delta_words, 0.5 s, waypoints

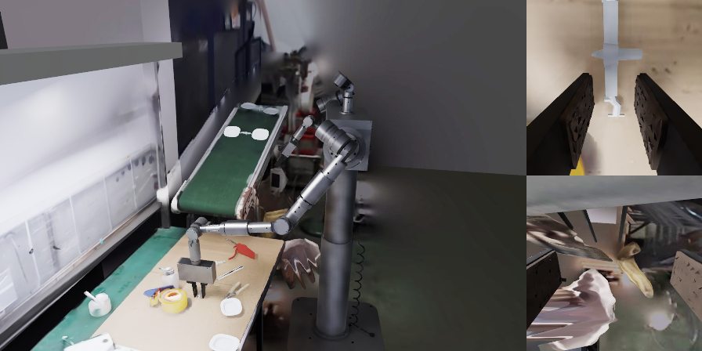R 91 729 2231, -54 83 10, 16 -2 99, 78. L -267 1039 1396, 2 100 8, 97 0 -22, 27. Camera 1053, 0 34 94, 100 0 0

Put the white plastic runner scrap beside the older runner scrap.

R away 2 L away 1 tipaway 0 close 6
